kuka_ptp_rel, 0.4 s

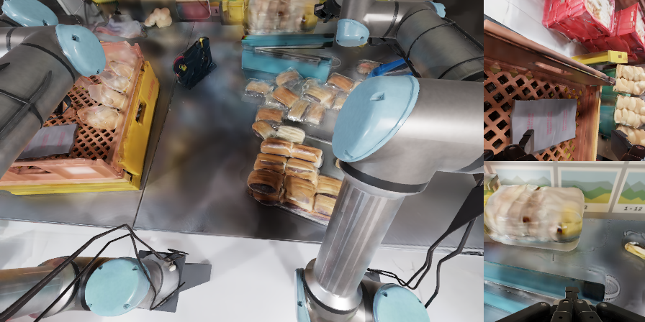R joints 86 -54 66 -142 -85 -186, 890 -213 288, 64 4 -77, 6 -100 0, 0. L joints 94 -93 102 -84 -46 -18, 392 650 327, -22 68 -70, -19 67 72, 87. Camera 72 -3 757, 43 8 -90, 9 -99 -5

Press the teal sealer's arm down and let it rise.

R: PTP_REL {A1 0.02, A2 0.36, A3 -0.36, A4 0.11, A5 -0.10, A6 0.10}
R: GRIP(0.1)
L: PTP_REL {A1 0.00, A2 -0.01, A3 -0.05, A4 0.06, A5 0.00, A6 0.00}
L: GRIP(87.6)
